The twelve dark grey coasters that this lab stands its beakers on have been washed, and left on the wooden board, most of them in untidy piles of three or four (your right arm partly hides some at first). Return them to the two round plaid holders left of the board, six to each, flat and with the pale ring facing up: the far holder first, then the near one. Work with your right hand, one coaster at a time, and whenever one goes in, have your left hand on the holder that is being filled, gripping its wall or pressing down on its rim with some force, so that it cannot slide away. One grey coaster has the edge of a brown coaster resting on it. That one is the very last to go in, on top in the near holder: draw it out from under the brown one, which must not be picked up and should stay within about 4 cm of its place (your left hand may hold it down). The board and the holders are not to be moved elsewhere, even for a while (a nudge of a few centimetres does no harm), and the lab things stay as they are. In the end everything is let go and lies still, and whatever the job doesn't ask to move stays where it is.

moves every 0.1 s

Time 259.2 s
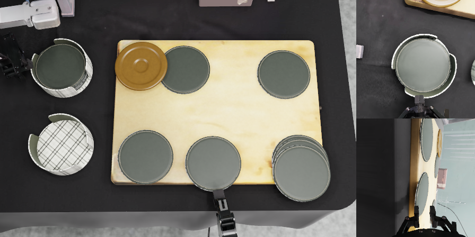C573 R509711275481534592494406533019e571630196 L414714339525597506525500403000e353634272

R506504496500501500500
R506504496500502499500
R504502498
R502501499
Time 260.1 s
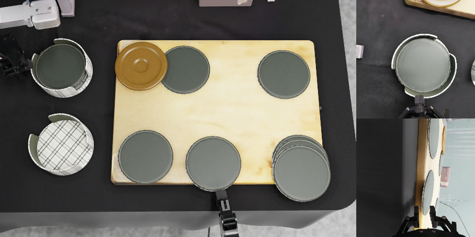C573 R510715277483535592493406534019e570633194 L414714339525597506525500403000e353634272

R497504518
R497501515
R499499510
R499495505
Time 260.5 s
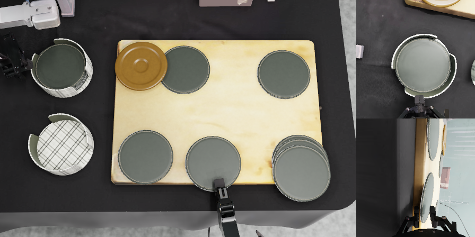C573 R509715281484534592493406534019e569636194 L414714339525597506525500403000e353634272

R499490503
R499484504
R499481504
R498484504501499500481
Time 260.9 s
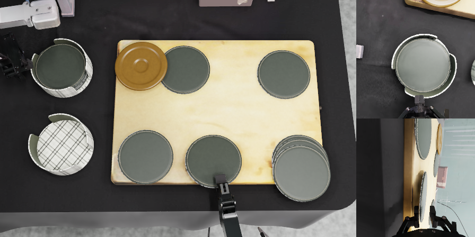C573 R509710283484535592493406534015e570632196 L414714339525597506525500403000e353634272

R497488505501499501481
R498488505500500501490
R498484505
R486485510501496500500
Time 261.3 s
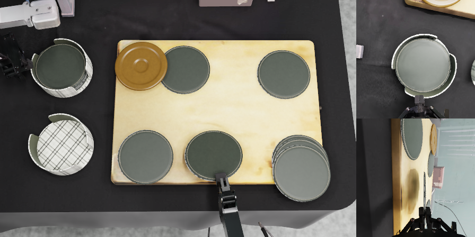C573 R508706285483535592493406534004e572630199 L414714339525597506525500403000e353634272

R475488516501493500500
R471490520501493501498
R470492521501492501498
R470494521501492501498
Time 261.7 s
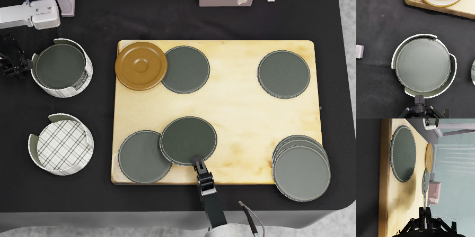C573 R497704292472535590490406533004e570635199 L414714339525597506525500403000e353634272

R471495522501492500498
R472496522501493500498
R472495523501493501498
R472496522501492501498
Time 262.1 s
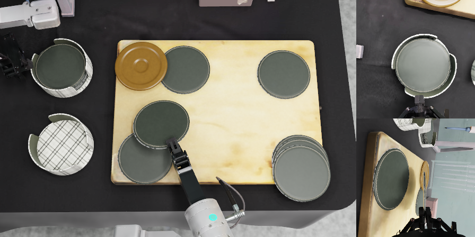C573 R486703300462535586486406532004e567644201 L414714339525597506525500403000e353634272

R472496522501492500498
R472497522501493500498
R472496522501493500498
R472496522501492500498
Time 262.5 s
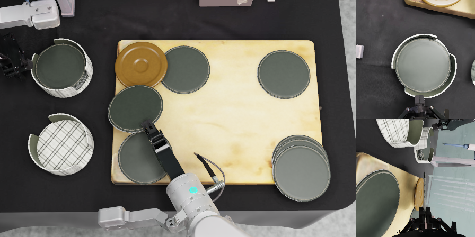C573 R474702308453535581482406530004e562653206 L414714339525597506525500403000e353634272

R471496522501492500498
R472496522501492500498
R471496521501492501498
R472497522501493501498
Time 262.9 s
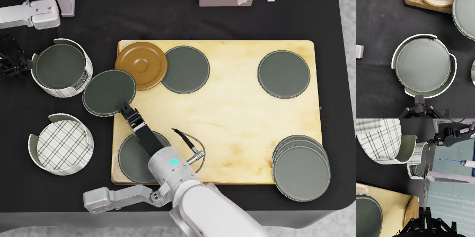C573 R463702316444534575480406528004e556661214 L414714339525597506525500403000e353634272

R472497522500492500498
R472497522501492500498
R472496522501493500498
R483499513500496500498
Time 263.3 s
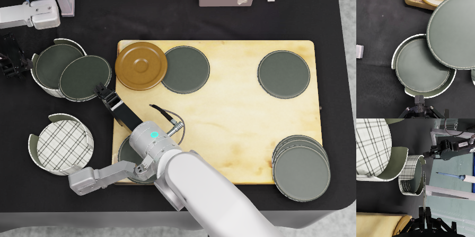C573 R452701324436534569477406525004e549666223 L414714339525597506525500403000e353634272

R485498512501496500498
R484500512500495500498
R483499513500495500498
R491499509
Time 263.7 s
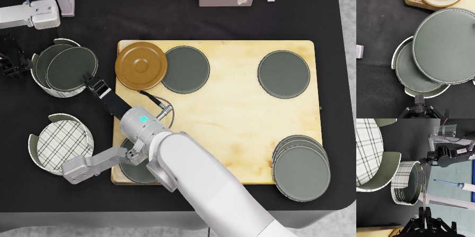C573 R446701328432534565476406524004e545668228 L414714339525597506525500403000e353634272

R492501506500498500498
R491502505500497500498
R491502506
R493501506500498500498
